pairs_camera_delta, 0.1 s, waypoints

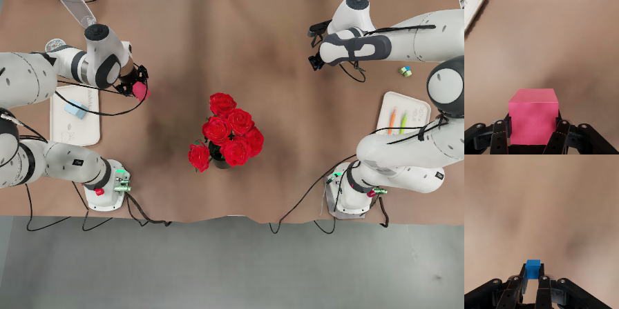R 377 -388 1122, -2 23 97, 94 -34 10, 19. L -395 -275 1077, -1 23 97, 69 -70 17, 57. Camera 1122, 0 -23 -97

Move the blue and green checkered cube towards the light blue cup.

R: position x=-29 y=+0 z=+0 rotation rx=+0.2 ry=-0.5 rz=-6.1 grip=-19 | L: position x=-31 y=+17 z=-9 rotation rx=+0.2 ry=+0.1 rz=-1.3 grip=-40
